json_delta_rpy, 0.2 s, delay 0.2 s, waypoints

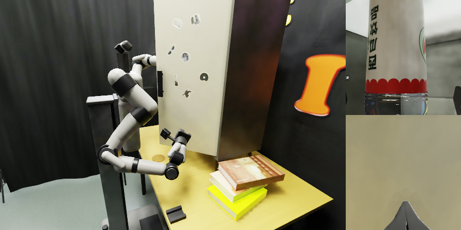R 254 -137 271, 50 85 14, 30 -32 90, 0. L 395 -31 471, 65 -43 -63, 56 83 0, 89. Camera -110 -893 672, 35 87 -34, 93 -37 0

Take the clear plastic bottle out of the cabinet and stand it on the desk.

{"right": {"position": {"x": -0.2, "y": -0.8, "z": -0.1}, "rotation": {"roll": -0.4, "pitch": -0.2, "yaw": 0.1}}, "left": {"position": {"x": 26.6, "y": -24.2, "z": -17.3}, "rotation": {"roll": 0.1, "pitch": 0.8, "yaw": -0.1}}}
